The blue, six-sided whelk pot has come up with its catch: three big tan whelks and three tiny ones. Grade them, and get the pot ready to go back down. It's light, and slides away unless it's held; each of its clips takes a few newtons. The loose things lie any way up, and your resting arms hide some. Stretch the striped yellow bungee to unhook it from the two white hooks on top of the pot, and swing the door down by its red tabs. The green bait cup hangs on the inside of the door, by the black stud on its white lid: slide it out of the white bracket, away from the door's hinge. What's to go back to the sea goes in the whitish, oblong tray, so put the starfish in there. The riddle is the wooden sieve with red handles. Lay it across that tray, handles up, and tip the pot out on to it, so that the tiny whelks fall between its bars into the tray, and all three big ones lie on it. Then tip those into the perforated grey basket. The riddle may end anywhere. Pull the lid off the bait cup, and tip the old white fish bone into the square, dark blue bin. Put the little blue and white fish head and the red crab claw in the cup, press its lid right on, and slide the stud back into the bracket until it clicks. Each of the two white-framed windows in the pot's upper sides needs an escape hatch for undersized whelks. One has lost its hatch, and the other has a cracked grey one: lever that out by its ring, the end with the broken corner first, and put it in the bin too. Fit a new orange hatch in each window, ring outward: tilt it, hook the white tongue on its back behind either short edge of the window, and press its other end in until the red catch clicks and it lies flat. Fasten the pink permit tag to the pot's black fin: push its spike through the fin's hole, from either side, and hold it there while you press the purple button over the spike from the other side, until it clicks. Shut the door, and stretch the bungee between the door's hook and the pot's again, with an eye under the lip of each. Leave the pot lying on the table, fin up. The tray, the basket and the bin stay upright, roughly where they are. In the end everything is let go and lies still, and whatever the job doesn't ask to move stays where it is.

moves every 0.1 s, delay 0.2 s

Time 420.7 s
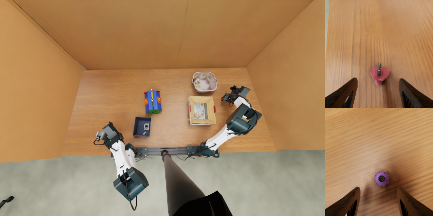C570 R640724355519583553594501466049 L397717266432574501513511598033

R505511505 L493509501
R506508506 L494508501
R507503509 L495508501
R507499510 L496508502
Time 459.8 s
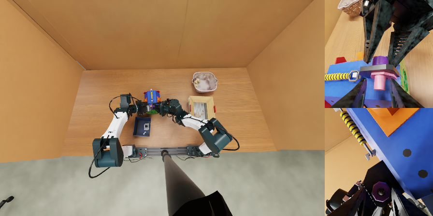C570 R482695324412531536506582444035 L478695323576554535512542410029

R501502500
R501502500
hold
hold
hold
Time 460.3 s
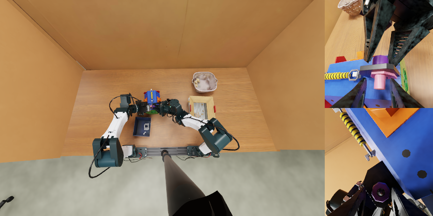C570 R483695324412531537505582443035 L478696323576554535512542410029

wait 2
R509501500 L492498499
R518500501 L483497498
R528495502 L474492497
R533489502 L473484500504503500500
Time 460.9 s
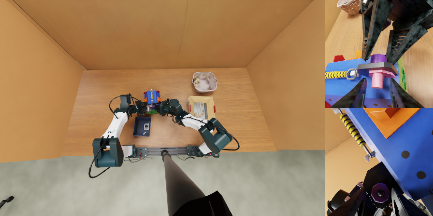C570 R485696324413532537506581442035 L474698321575557534514536408029

R530486500503498501500 L477478505508504500500
R523484498504496501500 L481477508510505499500
R518484496504496501500 L484482506508505499500
R516485496504496502500 L487485506507505499500
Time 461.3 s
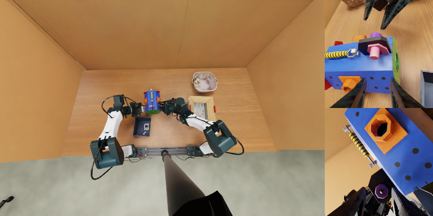C570 R494695326414534538505580441035 L466694319575557534514537408029

R514486496504496502500 L490486507507504499500
R512489496503496502500 L491486507506504499500
R511489496502497501500 L491487506505503498500
R511489496503497501500 L491487507505503498500
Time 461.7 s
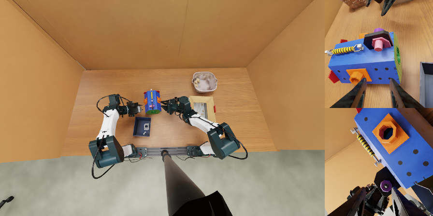C570 R498693327414534538506581441035 L462692319575557534513538408029

R511487497503497502500 L492488506505502498500
R510487497504497502500 L493488507505502499500
R507490496503497502500 L496490507505502499500
R504491496503497502500 L497490507504502498500
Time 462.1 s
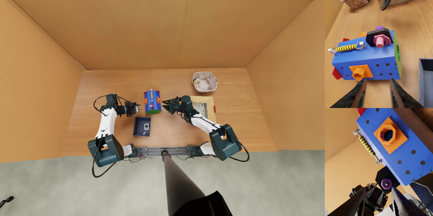C570 R500692327414534537506581441035 L460691319575556534512539409029

R503492496503498501500 L498492506503502498500
R504492496503498501500 L498492507503502498500
R504492497503498501500 L499492507503502498500
R503494497503498501500 L499492507503501498500
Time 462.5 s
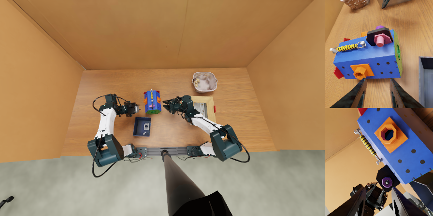C570 R500691326413533537506581442035 L460691319575556534512540409029

R501498497 L499493505503501498500
R501500498 L500496503
L500498502
hold
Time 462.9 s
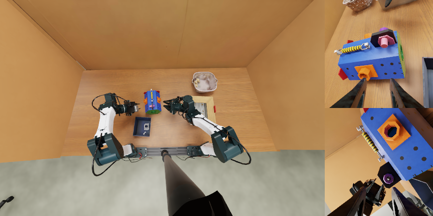C570 R501690326412532536507582443035 L460689321577554535511542410029

hold
hold
hold
hold
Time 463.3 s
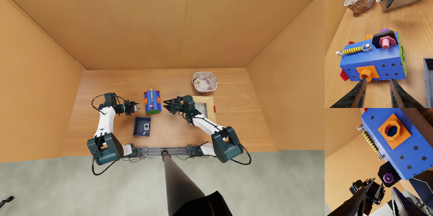C570 R501689326412532536507582444035 L460689321577554535511542410029

hold
hold
hold
hold
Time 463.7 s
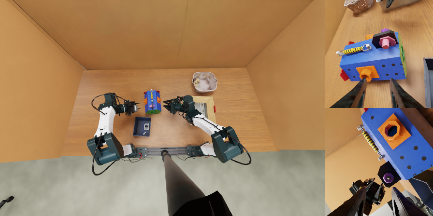C570 R501689326412532536507582444035 L460689321577554535511542410029

hold
hold
hold
hold
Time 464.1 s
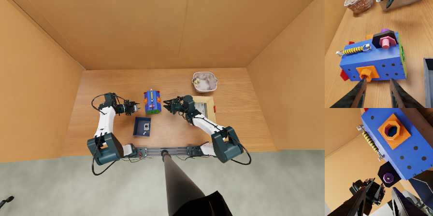C570 R501689326412532536507582444035 L460689321577554535511542410029

hold
hold
hold
hold
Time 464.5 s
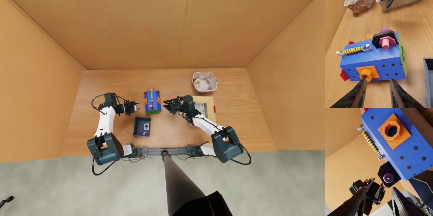C570 R501689326412532536507582444035 L460689321577554535511542410029

done
